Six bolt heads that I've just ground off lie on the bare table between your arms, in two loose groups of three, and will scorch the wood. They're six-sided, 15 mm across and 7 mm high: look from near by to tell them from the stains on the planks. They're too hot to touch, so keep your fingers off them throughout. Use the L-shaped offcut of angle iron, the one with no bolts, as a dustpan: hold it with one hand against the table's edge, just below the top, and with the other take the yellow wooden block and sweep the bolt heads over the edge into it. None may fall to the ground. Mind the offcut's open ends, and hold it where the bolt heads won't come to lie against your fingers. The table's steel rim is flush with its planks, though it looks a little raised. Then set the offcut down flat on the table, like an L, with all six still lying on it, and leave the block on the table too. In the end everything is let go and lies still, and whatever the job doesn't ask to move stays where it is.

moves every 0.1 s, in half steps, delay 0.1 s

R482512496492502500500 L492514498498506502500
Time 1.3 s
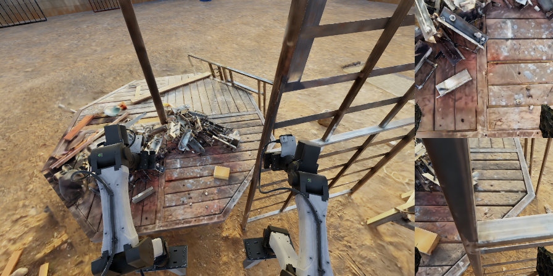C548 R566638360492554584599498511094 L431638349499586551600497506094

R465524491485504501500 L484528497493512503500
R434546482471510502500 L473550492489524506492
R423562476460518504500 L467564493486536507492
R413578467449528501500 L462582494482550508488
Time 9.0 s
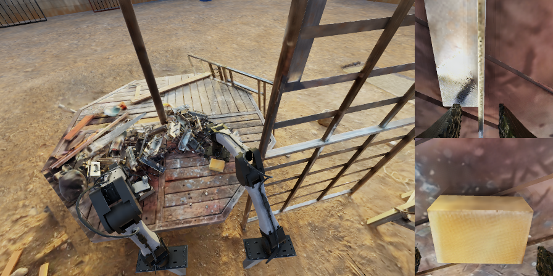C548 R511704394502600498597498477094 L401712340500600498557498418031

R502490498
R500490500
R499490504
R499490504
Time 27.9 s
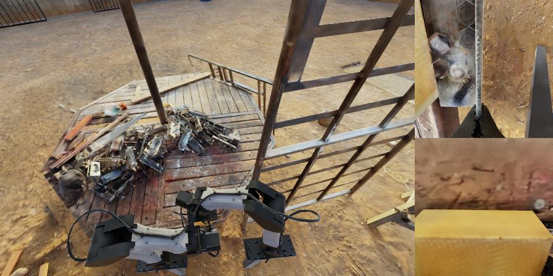C548 R491712318503600504599497516085 L478717300494594535512535407003

L503500497
R496502499 L503500497
R495500503 L503500497
R493500505
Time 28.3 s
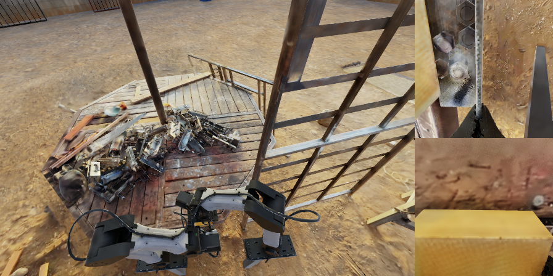C548 R491712318503600504599496513085 L478717300495594535512535407003

R495498503
R495498503
hold
hold
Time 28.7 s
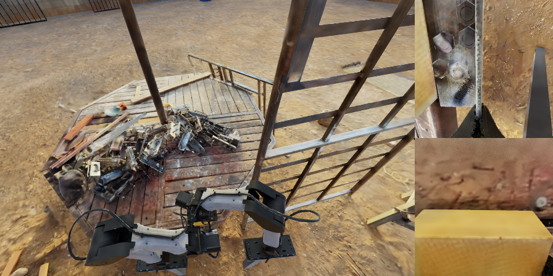C548 R490712318502600505599497513085 L478717300495594535513535407003

hold
R498494518
R496488536498500500490
R498480567
R502472597
R521482611495496497490 L500488502498500500498
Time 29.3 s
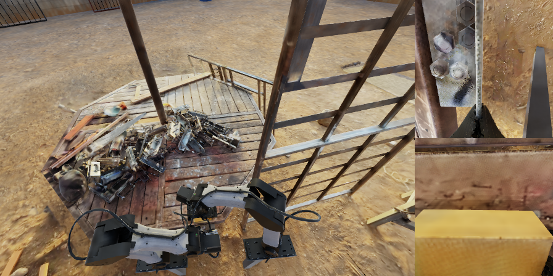C548 R490709324500600506599500510085 L479717300495594535513535407003

R544498610490490492490 L500476502496500499498
R562514603486488489490 L497456505488500499498
R565516600486486489490 L492442509478502499498
R560514594486484491490 L485448521471502500498
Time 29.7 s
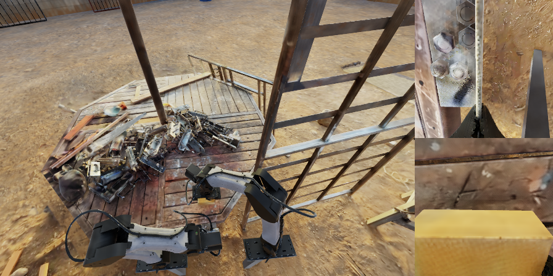C548 R495707342499600507600501507085 L480714300496594534514534407003

R552512593487484493490 L480462524465508503498
R542514572487484495490 L478482534458512503498
R535518555487486495490 L487494542455518501498
R523526527486486497490 L495502550454520496498
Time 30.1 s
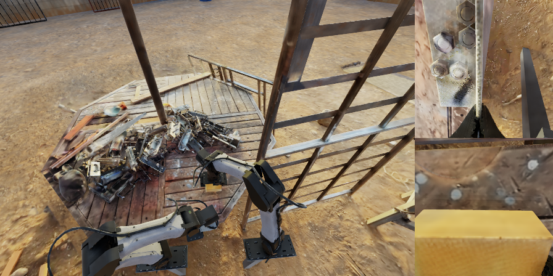C548 R505707360501600505600498508085 L478706309496598520522520405003

R513532515486488497490 L506504550453522492498
R505536505488490498490 L513504546464522488498
R502538502490494498490 L514506540474522486498
R499530504492494500490 L512510521482520488498
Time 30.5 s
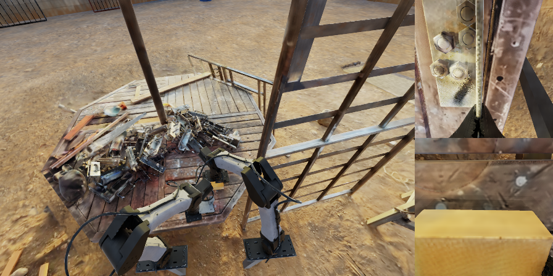C548 R507709362503600503599497511085 L477707320494600504522505402003

R499526504494496501490 L512516511488514489498
R499524504494496501490 L513518505492512488498
R502524502492496498490 L514518501496508489498
R502526500492496498490 L513520499496506489498
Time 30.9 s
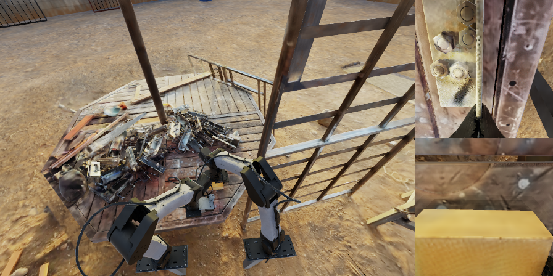C548 R507710363502600503599497512085 L477709324494600499516500401003

R502526500492496498490 L509526494496504489498
R502520502494498501490 L506524489493504492498
R501508506 L501522484491502492498
R499500506 L500518482491502494498
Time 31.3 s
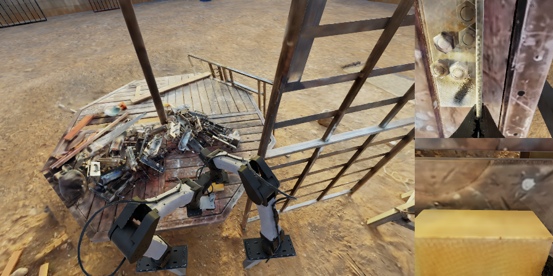C548 R507713362503600500599497513085 L478710326497600501515502401003

R497500503 L500516482491504494498
R495498503 L498516479491502494498
R496498501 L498516479491502494498
R496498501 L499512484491502494498
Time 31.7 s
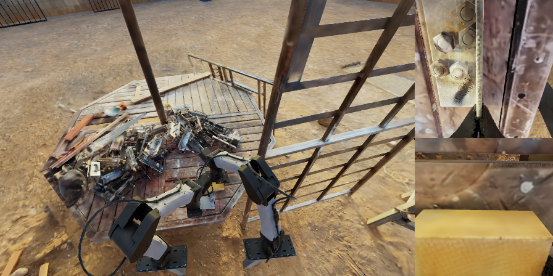C548 R508713363503600499599497514085 L478711326497600502514502401003

L501506488493502496498
L500504490495502497498
L500504490
L500504490
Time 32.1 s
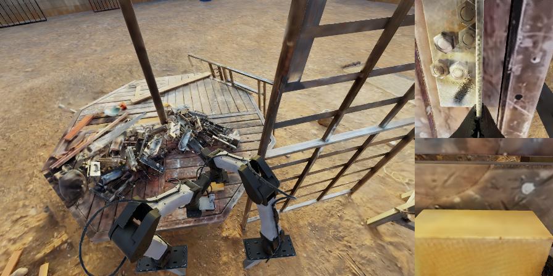C548 R507713363502600499599498514085 L478712325499600500514500401003

L500504490
L500504490
L500504490
L500504490
L500504490
L500504490
L500504490
R500500500500500498514 L501502496496500499531
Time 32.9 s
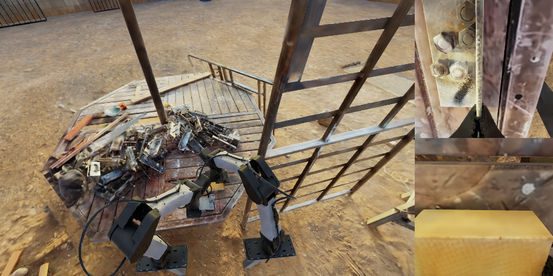C548 R507713363502600500599498514085 L478712325499600500513500401003

R500498500500500498509 L500500500496500499531
R502500500500500498508 L500498502498500502521
R504502499 L496496509
R505490497 L494484511503498507500
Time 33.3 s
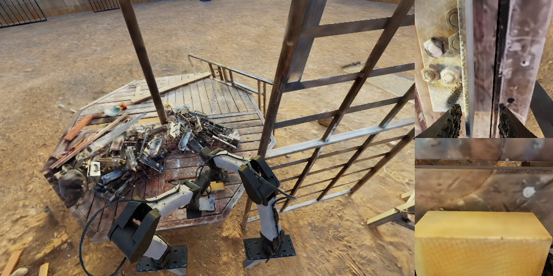C548 R507713364502600500599498514092 L479712324502600497513497401032

R505478495 L494472511503500507500
R505458495 L491452512503500507500
R506444491 L493432513505498507500
R508422490 L493408515505498505500
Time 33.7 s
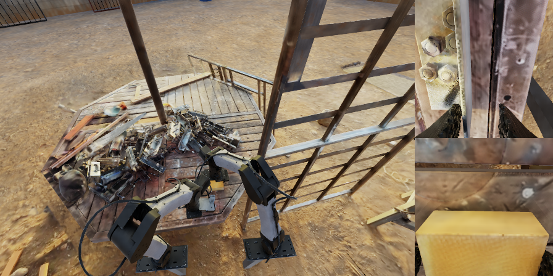C548 R506710364502600501599498514092 L479710324502600496513495401032

R509406488 L490394510505498507500
R511404486 L487398505505498507500
R514406483 L482412498502498509500
R519432479 L479440493500498510500
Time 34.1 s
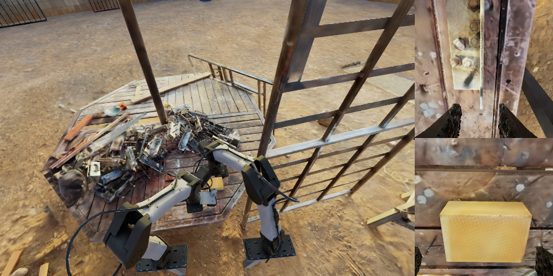C548 R505700366501600500599499514092 L481698326504600498512498401032

R519456479 L480460496500498510500
R516472481 L484470499502498509500
R514474484 L487472503505498507500
R511474488 L490472508505498507500
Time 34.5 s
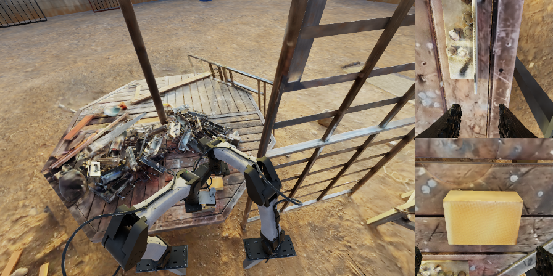C548 R506696364502600499599498514092 L480695324502600496513495401032

R510474490 L490472510507498506500
R508476493 L492478510507498506500
R505484495 L489488506505498507500
R502494498 L489494504505498507500
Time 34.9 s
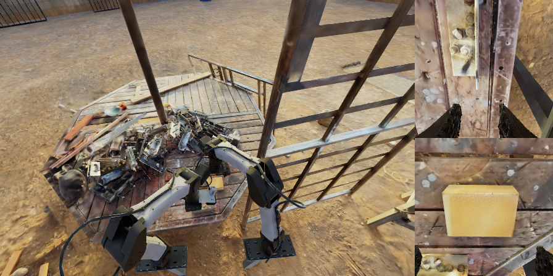C548 R507694363502600499599498514092 L480692325502600496513496401032

L493498505
L497500505
L499500504
hold
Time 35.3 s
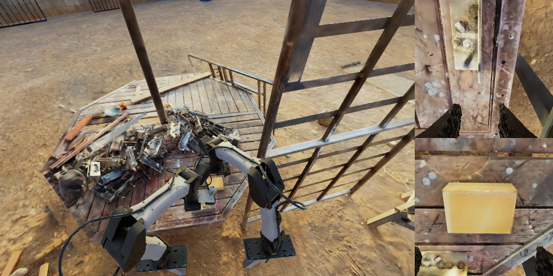C548 R507693363502600499599498514092 L478692325499600497513497401032

hold
hold
hold
hold
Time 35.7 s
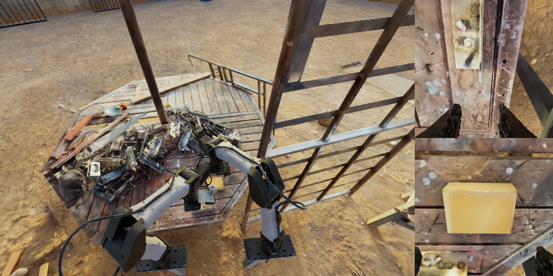C548 R507693363502600499599498514092 L478692325499600498514498401032

hold
hold
hold
hold
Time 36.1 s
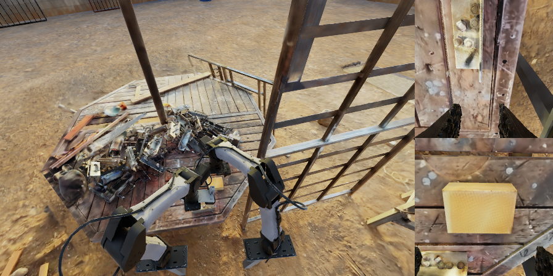C548 R507693363502600499599498514092 L478692325499600498514498401032

hold
hold
hold
hold
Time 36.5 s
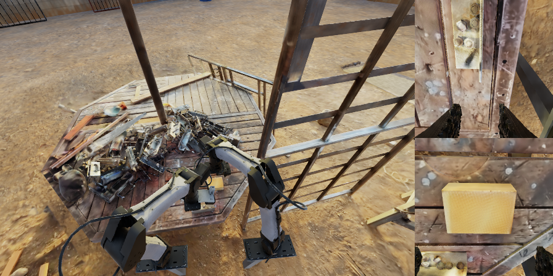C548 R507693363502600499599498514092 L478692325499600498514498401032

hold
hold
hold
hold
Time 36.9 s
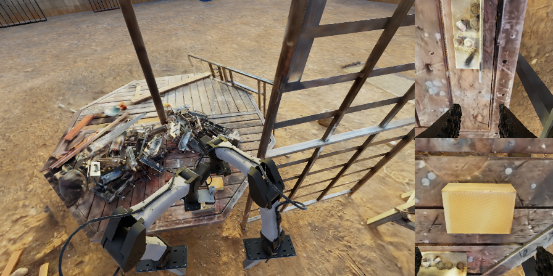C548 R507693363503600499599498514092 L478692325499600498514498401032

done
